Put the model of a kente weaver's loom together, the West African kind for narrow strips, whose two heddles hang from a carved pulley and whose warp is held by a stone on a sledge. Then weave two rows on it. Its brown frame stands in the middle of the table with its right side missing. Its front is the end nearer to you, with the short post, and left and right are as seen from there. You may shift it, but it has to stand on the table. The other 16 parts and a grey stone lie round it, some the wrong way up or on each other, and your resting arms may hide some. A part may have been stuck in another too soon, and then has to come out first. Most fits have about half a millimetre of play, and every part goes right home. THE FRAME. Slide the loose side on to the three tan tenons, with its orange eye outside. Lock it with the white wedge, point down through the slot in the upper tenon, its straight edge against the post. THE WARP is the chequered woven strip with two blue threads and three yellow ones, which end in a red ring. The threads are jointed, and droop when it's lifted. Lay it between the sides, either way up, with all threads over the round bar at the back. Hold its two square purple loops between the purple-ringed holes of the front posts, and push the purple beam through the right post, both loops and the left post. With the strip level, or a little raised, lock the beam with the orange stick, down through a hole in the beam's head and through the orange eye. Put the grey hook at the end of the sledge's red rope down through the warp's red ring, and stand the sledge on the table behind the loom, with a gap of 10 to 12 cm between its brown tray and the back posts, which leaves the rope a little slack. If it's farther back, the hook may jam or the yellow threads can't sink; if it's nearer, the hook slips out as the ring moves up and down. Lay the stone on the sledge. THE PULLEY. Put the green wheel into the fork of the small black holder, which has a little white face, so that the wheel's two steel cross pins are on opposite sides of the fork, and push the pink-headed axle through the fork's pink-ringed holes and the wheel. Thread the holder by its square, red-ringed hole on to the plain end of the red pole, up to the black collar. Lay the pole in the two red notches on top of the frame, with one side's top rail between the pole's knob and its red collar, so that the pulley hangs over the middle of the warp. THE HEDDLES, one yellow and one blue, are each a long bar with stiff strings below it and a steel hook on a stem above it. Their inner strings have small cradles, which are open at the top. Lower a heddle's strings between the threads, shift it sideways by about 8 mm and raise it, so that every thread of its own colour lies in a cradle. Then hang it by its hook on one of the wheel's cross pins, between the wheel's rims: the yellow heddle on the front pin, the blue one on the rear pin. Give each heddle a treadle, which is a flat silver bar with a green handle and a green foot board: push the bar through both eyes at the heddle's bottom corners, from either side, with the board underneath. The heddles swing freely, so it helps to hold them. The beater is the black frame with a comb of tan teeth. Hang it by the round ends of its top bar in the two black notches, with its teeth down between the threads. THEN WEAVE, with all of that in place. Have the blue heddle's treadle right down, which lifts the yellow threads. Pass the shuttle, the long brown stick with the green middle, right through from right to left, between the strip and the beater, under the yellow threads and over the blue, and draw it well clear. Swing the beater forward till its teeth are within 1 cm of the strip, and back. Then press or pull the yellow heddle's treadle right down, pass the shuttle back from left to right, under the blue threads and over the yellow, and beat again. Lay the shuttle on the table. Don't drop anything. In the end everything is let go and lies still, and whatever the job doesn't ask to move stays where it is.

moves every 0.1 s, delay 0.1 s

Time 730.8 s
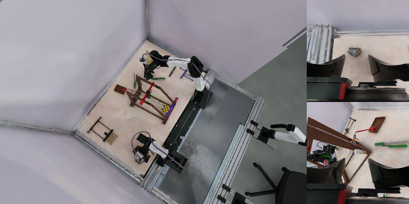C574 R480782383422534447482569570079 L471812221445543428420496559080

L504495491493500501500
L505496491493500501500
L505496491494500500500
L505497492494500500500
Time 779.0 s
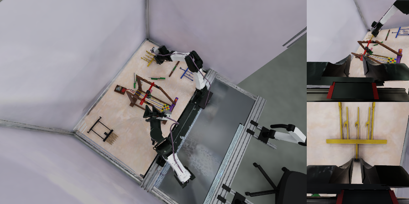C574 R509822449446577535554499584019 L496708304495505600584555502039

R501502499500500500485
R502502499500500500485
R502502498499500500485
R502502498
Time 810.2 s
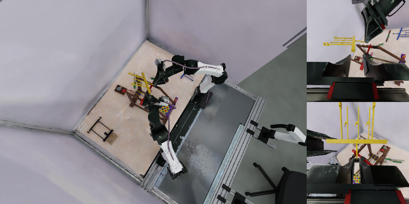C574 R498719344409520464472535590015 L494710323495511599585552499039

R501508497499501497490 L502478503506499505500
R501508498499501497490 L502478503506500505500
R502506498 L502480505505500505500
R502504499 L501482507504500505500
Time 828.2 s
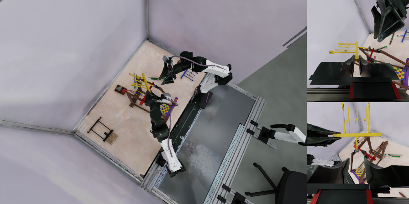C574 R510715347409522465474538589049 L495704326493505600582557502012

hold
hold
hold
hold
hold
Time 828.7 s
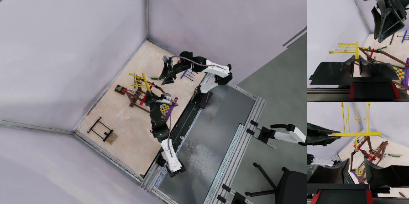C574 R510715347409522465474537589049 L495703326493505600582557503012

hold
R505505503496501499530 L490504490499500498490
R510510506491502497530 L480508479499500496490
R514516508487503496522 L472511469499500494490
R510514504488502496500 L480511474499501494490
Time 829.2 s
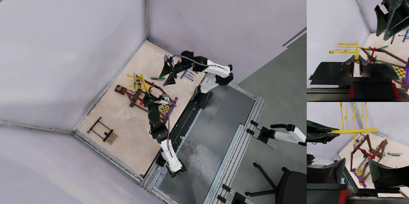C574 R512716348409522465475538589077 L492703324492505600582557503012

R507514502486502497500 L487517477498504492490
R506515502485502497500 L487522479497506491490
R509520505483503496500 L479528475497506489490
R506514504486502497500 L483525480497504490490
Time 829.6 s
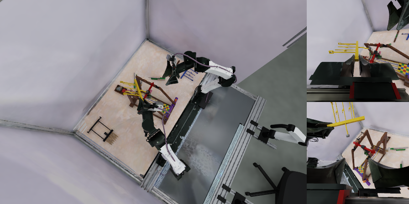C574 R517721351408522466481550584079 L482703312488504599583556508012

R507511502486502498500 L487522481498506490490
R507513502485502498500 L488519480499507490490
R509520504483502496500 L481520473499506489490
R506516503486502496500 L484518479499505490490
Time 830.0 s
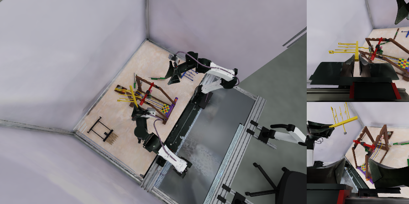C574 R521725353408520467485561578079 L474707304488505599586551508012

R506515502485502497500 L487519481499507490490
R507518501484502497500 L485522480499507488490
R510525504482503495500 L477526474499506487490
R507517503486502497500 L481525481499504487490
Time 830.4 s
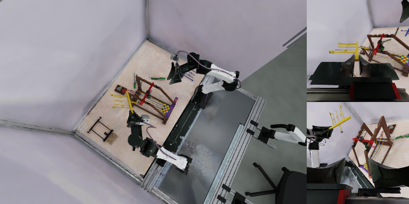C574 R524729355408520467489569572079 L469708297488505599587548508012

R508518502485501497500 L484529483499506484490
R510523503482502496500 L485531482499506482490
R509526503483502495500 L486529482499505482490
R512529503480503494500 L486535482499503477490
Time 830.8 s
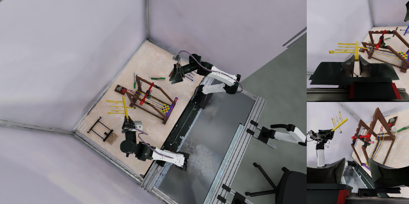C574 R529736357407519469496580560079 L461712288488506599591541508012

R514530503478503495500 L493537485499503474490
R518538505475504494500 L498539487499503470490
R519540505473504493500 L500543488498502466490
R518538502473503494500 L503544491498502464490
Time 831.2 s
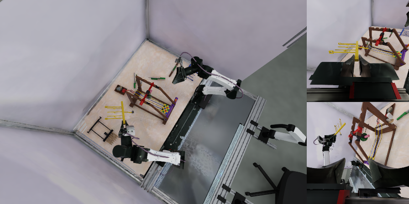C574 R535747359406518472504590544079 L456719283488510599596525509012

R517537501473502494500 L506542491499501464490
R513535497475502494500 L508538491499500465490
R509532494478501495500 L510535491500500466490
R500527486483500496500 L511536491500501464490
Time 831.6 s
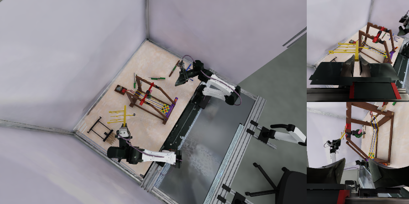C574 R541758361405517473511597522079 L455730280489516598599498511012

R494525483487500497500 L510535491501500464490
R486522478491500498500 L512533491501500465490
R481521478494502498500 L514529492502500466490
R483515488496504499500 L516527493502500465490
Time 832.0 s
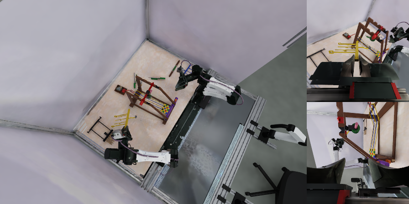C574 R541765354407516468513598512079 L455740278491521597595471515012

R487509500498506499500 L515526494503500465490
R490505508498507500500 L515524495503499465490
R493506507498506499500 L516521495503498466490
R494507505498504498500 L517519496502498465490
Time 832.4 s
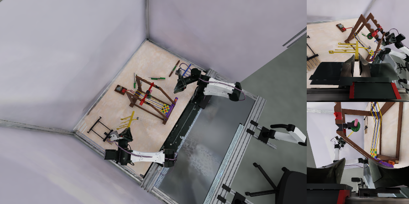C574 R539765350406515468512599512079 L457748276496525597584448517012

R495509504498503498500 L517521496502497463490
R496510504498503497500 L517524498502497461490
R496509503498502498500 L518525499501496460490
R496509502498502498500 L521529503501496459490
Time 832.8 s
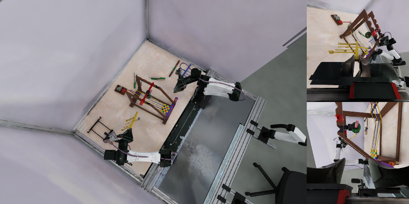C574 R538765351406514469511599511079 L459753275500526597570431519012

R496509502498502497500 L522531507501495459490
R496510502498502497500 L523533512501495461490
R496510503498502497500 L520530515500496466490
R497510503498502497500 L518522515501497472490
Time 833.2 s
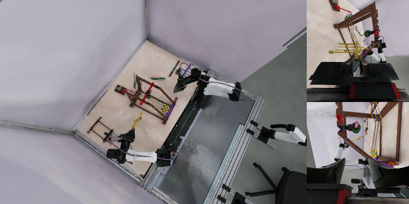C574 R538765351406514470511599512079 L463764277505527596544413523012

R497510502498502497500 L513510510501497481490
R497510502498502497500 L512508508502497483490
R497510501498502497500 L512508507502497484490
R496510502497502497500 L514510508502498484490
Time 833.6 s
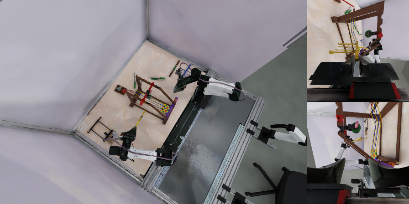C574 R538765351406514470511599512079 L466769280506528596531408525012

R496510502497502497500 L514509507502499484490
R496511502497502497500 L512507506502499485490
R497510502498502497500 L512507505502499486490
R497510502498502497500 L513508505502499486490
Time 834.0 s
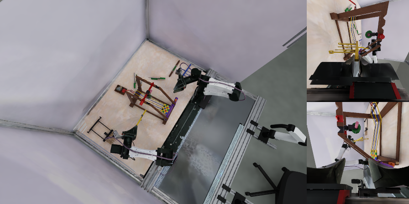C574 R538765351406514470511599511079 L467772282507527596524406525012

R497510502498501497500 L514508505501499486490
R497510502498501497500 L513505504502499488490
R497510502498501497500 L512502502502499490490
R497510501498501497500 L511500501502499491490
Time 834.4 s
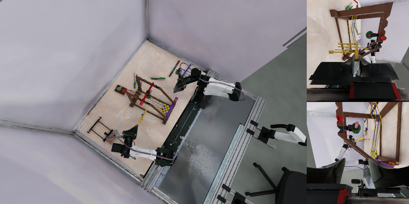C574 R538765351406514470512599511079 L468774283508527596518405526012

R497510501498501497500 L511500500502500492490
R497510501498501497500 L511500500502500492490
R497510501498501497500 L512501500502500491490
R497510501498501497500 L511501500502500492490
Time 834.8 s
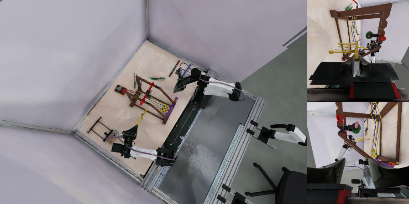C574 R538765351406514470512599511079 L468774283507527596518405526012

R497510501498501498500 L512501500502500492490
R497509502498502498500 L512501500502501492490
R497509502498502498500 L512501500502501491490
R497507502498502498500 L512501500502501491490
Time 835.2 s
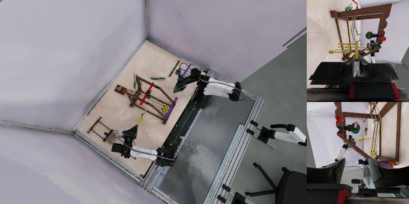C574 R538766351406515470512599511079 L467774283507527596518405525012

R497507502 L512501500502501491490
R498507501 L512501500502501491490
R498507501 L512501500502501491490
R498507501 L512501500502501491490
R498507501 L512501500502501491490
R498507501 L512501500502501492490
R498507501 L510500500502501493490
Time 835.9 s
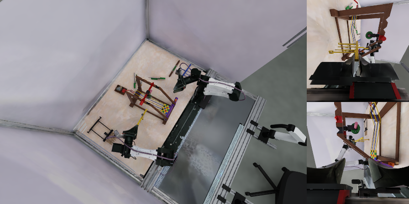C574 R538766351406515471512599511079 L468774283508527596516405526012

R498507501 L507498500502500495490
R498507501 L504496501502500497490
R498506501 L503497501503500498490
R498504500 L503496501503500498490
